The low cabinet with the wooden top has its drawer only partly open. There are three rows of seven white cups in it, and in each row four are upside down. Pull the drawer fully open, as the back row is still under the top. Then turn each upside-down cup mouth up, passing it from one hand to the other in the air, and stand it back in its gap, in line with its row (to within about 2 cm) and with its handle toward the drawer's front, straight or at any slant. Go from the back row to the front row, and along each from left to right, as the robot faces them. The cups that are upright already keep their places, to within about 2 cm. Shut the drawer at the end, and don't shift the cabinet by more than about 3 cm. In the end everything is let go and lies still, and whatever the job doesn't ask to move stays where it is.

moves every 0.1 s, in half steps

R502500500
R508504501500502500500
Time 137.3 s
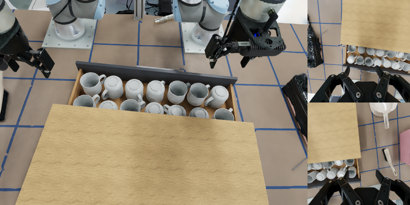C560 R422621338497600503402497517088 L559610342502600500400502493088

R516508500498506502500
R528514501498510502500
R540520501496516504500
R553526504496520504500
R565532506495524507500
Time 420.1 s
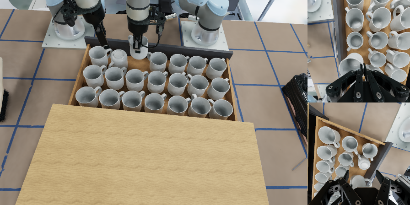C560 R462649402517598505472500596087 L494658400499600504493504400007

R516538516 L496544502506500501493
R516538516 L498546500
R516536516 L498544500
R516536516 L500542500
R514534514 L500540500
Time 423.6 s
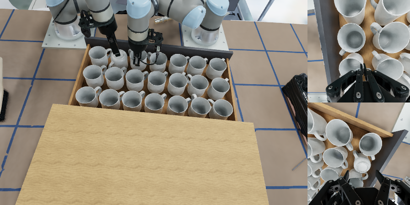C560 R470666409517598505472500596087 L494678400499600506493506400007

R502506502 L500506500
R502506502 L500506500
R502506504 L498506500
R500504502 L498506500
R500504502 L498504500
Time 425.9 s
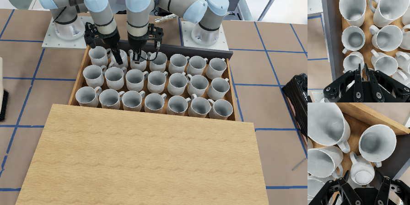C560 R472681411517598506469500595087 L494672400499600506493506400018

R500512500 L493462507495500505508
R500506500 L491464509489498509508
R500500500 L489464511485496512508
R500496500500498500460 L488464516478494519500
R500494500500500500460 L484464518472494521500
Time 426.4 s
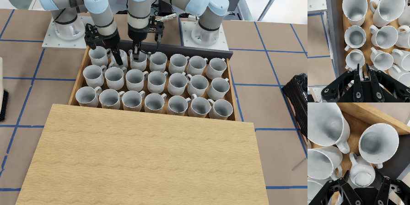C560 R472682411517598506469500595087 L492667402495600502494501400026

R500494500500500500460 L486468516476494521500
R500484498 L486470516476496521500
R502474498500500500460 L486472516476496521500
R502462498498500500460 L484472518476496521500
R502454498498500500460 L484472518474494521500
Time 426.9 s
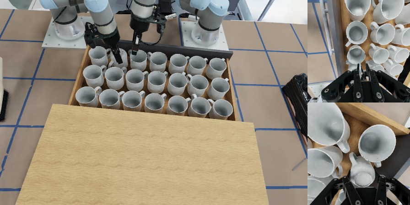C560 R472680411516598506469500595073 L490662404483598487498487401026

R502450498 L482472518474494521500
R500448498 L482472518475494523500
R500448498 L484472518475494523500
R500446498 L484472518475494523500
R500446498 L484472520475494523500
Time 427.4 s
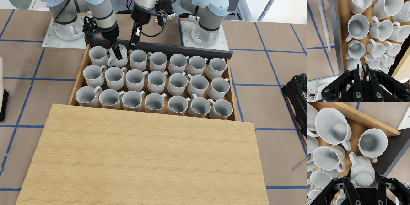C560 R472673411516599505469500595073 L487658407472592474503474404026

R502446498 L484472520475494523500
R502446498 L484472520475494523500
R502446500 L484470518475496523500
R500446500 L484470518475496523500
R500446500 L484470518475496523500
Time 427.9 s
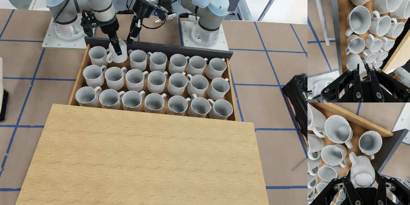C560 R472666411516599505469500595073 L484654410462584461510462408026

R500446500 L484470518475494523500
R496448498504504498490 L484470518476494523500
R492450499505506495490 L484470518476494523500
R486454498515516488490 L484472518476496523500
R482458498522524483490 L484472518476496523500
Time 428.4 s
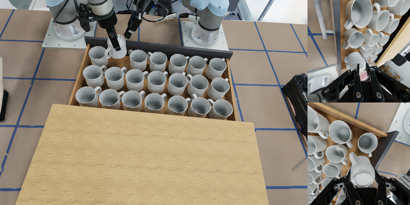C560 R471659411518598508472498596073 L481649412454573450517452414026

R480462500530532478490 L486474518475496523500
R480466500535538476490 L486474518475496525500
R480470500539540475490 L488476516475496525500
R480472500541542475490 L490478515477496525500
R480474498545542475490 L489478513477496525500
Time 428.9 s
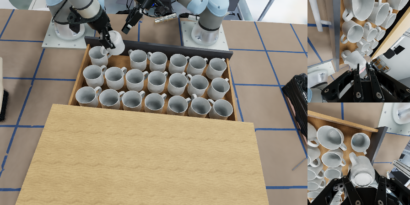C560 R467655411532592521489482598073 L479646415446560440526444421026

R482476498546542477490 L491480513476496523500
R484478498550542478490 L491482511476496523500
R484480498550540478490 L493482511476496523500
R486482500552538480490 L493484509477496525500
R486482500554538482490 L493484509477496525500
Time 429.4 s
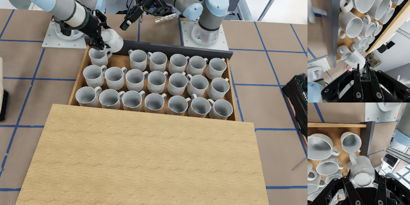C560 R465652411548581535506458590073 L477643416441545433534439429026

R488482499554536484490 L495486509477496525500
R488482499557534485490 L495486509477496525500
R490484499557532485490 L497488506477496525500
R490484499559530487490 L497488506477496525500
R492486499561528487490 L497490506476496523500
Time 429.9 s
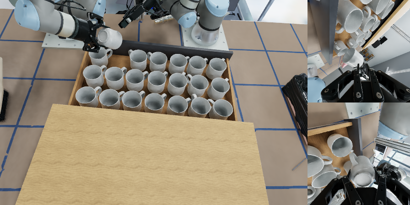C560 R463651411561564547516432572073 L476641418438528427544436437026

R492486499561526489490 L496490504476496523500
R492486499563524491490 L496490504482498518500
R494486499563522491490 L496492504486498514500
R494486499564520493490 L496492504491498509500
R494486499564520493490 L496492502495500505500
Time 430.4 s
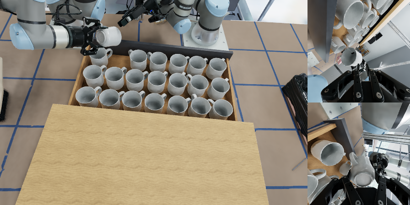C560 R462649411570543557519412544073 L475639418436516424551435444026

R494486497566516494490 L496492502
R492486497566514494490 L496492502
R492488497566512496490 L494494503
R492488497564510497490 L494492501
R494490499552506496490 L496494500
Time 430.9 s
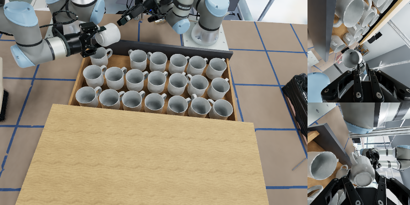C560 R461648411575521562518402511073 L475639419436515425551435444026

R496490498550504496490 L496494498
R494490499552502496490 L496496496
R496490498542502497490 L496496496
R494490499544500499490 L496498496
R494490497546500499490 L495498495
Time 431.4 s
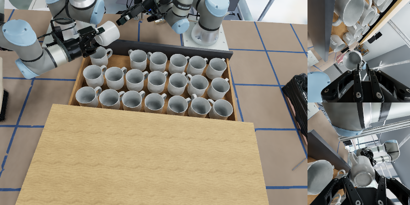C560 R460647411576504565517402487073 L474638419436515425551435444026

R494490497538498500490 L498498496
R494492497534498498490 L498498496
R494492497528498499490 L498500496
R496492498520498500490 L498500496
R496494498514500500490 L500500496
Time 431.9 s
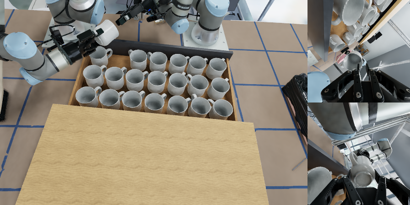C560 R459646411576493565516406471073 L474638418436515425551435444026

R498494498508500501490
R498496498
R498496498
R500496498
hold
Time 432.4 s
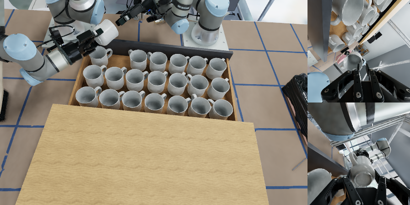C560 R459646411576491565517407468073 L474638418436515424551434444026

hold
hold
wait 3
L493502491
L488506481500502502500
L481506474
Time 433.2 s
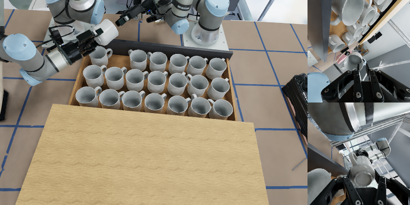C560 R459645411576491565517407468073 L473638417436515425551435444026

L476508467
L472506465
L472506465
L472506465
L472506467
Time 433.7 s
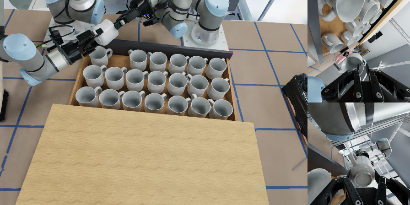C560 R459645411576491565517407468073 L469640412435514425551435444026

L476506471
L479504476
L486502484
L491502489
L495500493500500500474
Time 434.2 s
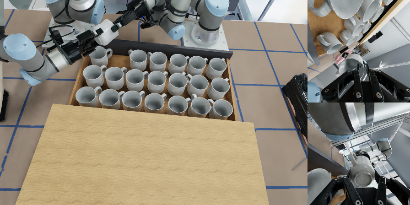C560 R459646411576491565517407468073 L467640409435514425551435444026

L495500495500500500474
L498500496500500500474
hold
L498500498500500500487
L500500498500500500493
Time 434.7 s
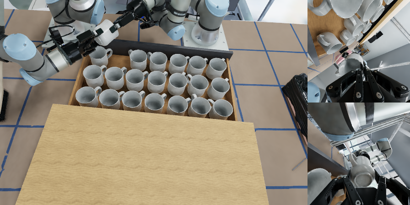C560 R459646411576491565517407468073 L466640409435515425551435443007

R498500500500500500515 L500500498500500500493
R498500500500500500515 L500500498500500500494
R489500493500500500515 L506502503
R482502486500500500515 L515504506
R473502479500500500514 L516512502
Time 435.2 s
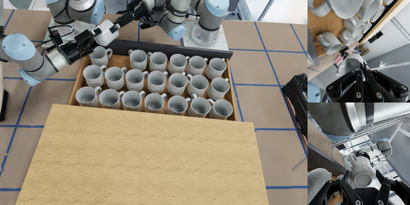C560 R458646410576492565517407468088 L467641409435515425551435443007

R471504473 L515518494
R468504471496500500500 L511524489509500491494
R468506471490500501500 L508526483514500482494
R469506475476500503500 L506528481525502471494
R471506477462500504500 L506526483534502462494
